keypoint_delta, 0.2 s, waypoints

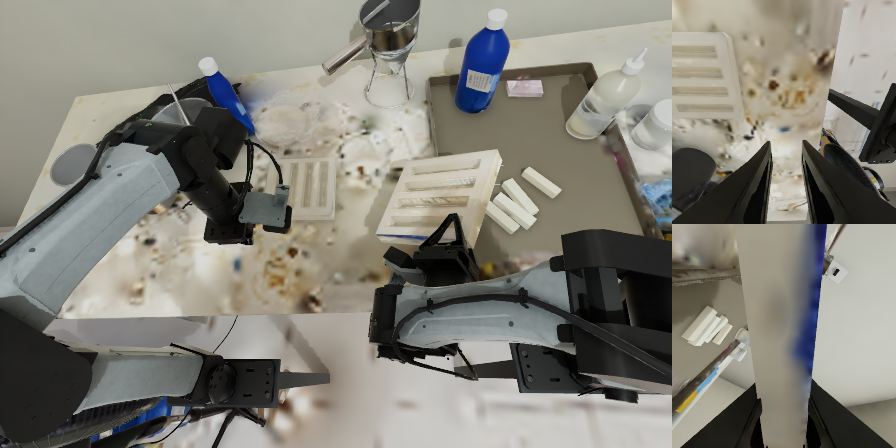R 116 489 214, 30 12 95, -46 -85 26, 24. L -239 512 238, -1 100 0, 0 0 -100, 32. Camera 695, -14 90 42, 99 15 0

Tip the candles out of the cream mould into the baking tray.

R479526478458481516490518500 L500500500500500500500500500
